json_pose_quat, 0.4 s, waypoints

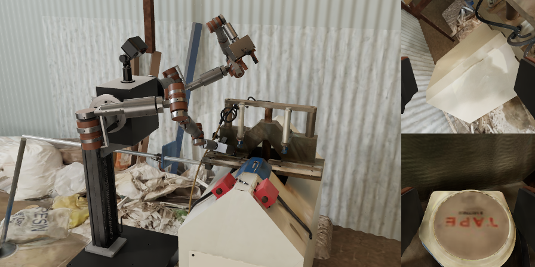R 427 170 36, 26 87 -42, 96 -29 1, 65. L 470 413 440, 58 -3 -81, -52 -78 -35, 72. Camera 941 -1677 821, -32 88 -34, 94 34 0
{"right": {"position": [0.427, 0.170, 0.036], "rotation": [0.320, -0.673, -0.504, -0.435], "gripper": 0.065}, "left": {"position": [0.470, 0.413, 0.440], "rotation": [0.088, -0.897, 0.318, -0.295], "gripper": 0.072}}

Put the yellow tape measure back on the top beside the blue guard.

{"right": {"position": [0.427, 0.170, 0.035], "rotation": [0.322, -0.673, -0.504, -0.434], "gripper": 0.056}}
